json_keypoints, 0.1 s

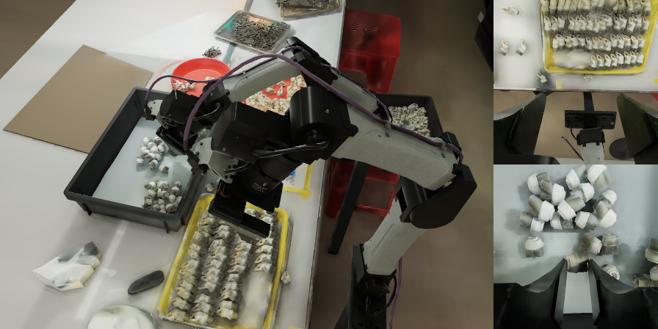R 564 -39 57, 69 -7 -72, -5 -100 5, 25. L 271 295 321, 47 1 -88, 1 -100 -1, 87. Camera 191 660 908, 14 -62 -77, -98 -21 -1
{"right": {"points": [480.7, -31.0, 143.2, 565.0, -16.7, 56.1, 562.8, -61.6, 58.1]}, "left": {"points": [214.8, 292.9, 426.7, 271.7, 241.1, 320.2, 270.5, 348.1, 321.2]}}

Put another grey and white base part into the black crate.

{"right": {"points": [484.7, -27.9, 142.3, 569.5, -15.6, 56.8, 568.7, -47.5, 57.3]}, "left": {"points": [214.6, 292.9, 426.8, 271.6, 241.0, 320.4, 270.4, 348.0, 321.4]}}
